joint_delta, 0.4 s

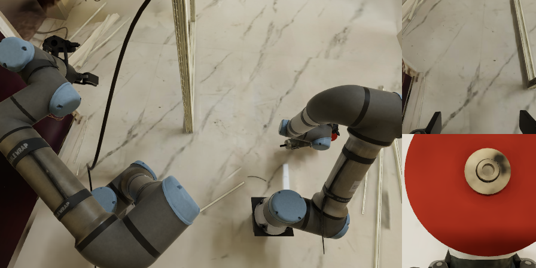R joints -105 -124 -128 -14 81 62, 418 -624 88, 3 -17 -98, -98 -22 0, 60. L joints -44 -53 -110 -87 70 42, 372 393 614, 47 0 -88, -1 -100 0, 88. Camera -179 -26 1272, 47 0 -88, 1 -100 0

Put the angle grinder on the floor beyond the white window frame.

R506504500497498507460
